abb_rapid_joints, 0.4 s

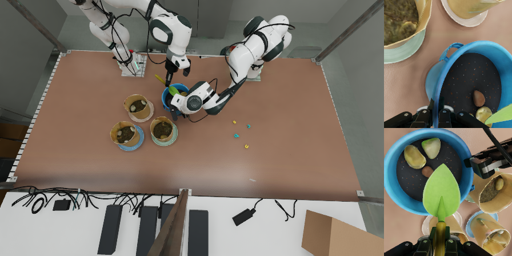R joints -17 8 80 -114 -31 102 -12, 347 -131 300, 25 -32 -91, 96 -2 27, 17. L joints -26 46 -25 -73 -8 111 27, 451 -51 171, -35 -27 -90, -85 -30 42, 10. Camera 875 27 1047, -31 0 -95, -3 100 1
T_ROB_R: MoveAbsJ [-17.4,8.2,79.9,-114.2,-31.0,102.4,-12.5], vmax, fine, tool0;
T_ROB_R: g_MoveTo 16.9;
T_ROB_L: MoveAbsJ [-25.8,46.2,-24.9,-72.9,-8.2,111.2,26.9], vmax, fine, tool0;
T_ROB_L: g_MoveTo 9.7;

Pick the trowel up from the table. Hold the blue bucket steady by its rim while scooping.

T_ROB_R: MoveAbsJ [-9.5,14.5,73.7,-114.1,-36.5,101.7,-8.1], vmax, fine, tool0;
T_ROB_R: g_MoveTo 0.1;
T_ROB_L: g_MoveTo 0.1;
